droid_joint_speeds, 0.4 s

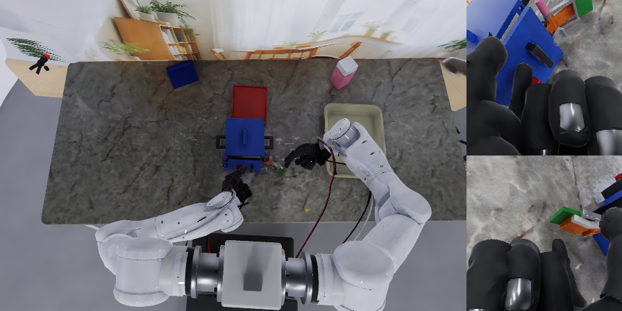R joints -43 -49 21 -63 27 30 55, 395 -149 63, -34 93 -15, -5 14 99, 48, tips -22 -111 216, -9 -167 207, -25 -123 111, 3 -113 108, 6 -116 93. L joints 74 -57 -21 -119 -87 -14 82, 349 19 119, 97 -25 2, 3 7 -100, 20, tips 18 139 196, 28 165 186, -4 137 98, 19 125 96, 23 129 78. Camera -14 32 1277, 34 2 -94, 4 -100 0

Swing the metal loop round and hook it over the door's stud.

[0.00, -0.01, 0.00, 0.01, 0.00, -0.01, 0.00, 0.50, 0.000, 0.000, 0.000, 0.000, 0.000, 0.000, 0.000, 0.000, 0.000, 0.000, 0.000, 0.000, 0.000, 0.000, 0.000, 0.17, 0.56, -0.26, -0.15, -0.23, 0.15, -0.46, 0.80, 0.000, 0.000, 0.000, 0.000, 0.000, 0.000, 0.000, 0.000, 0.000, 0.000, 0.000, 0.000, 0.000, 0.000, 0.000]
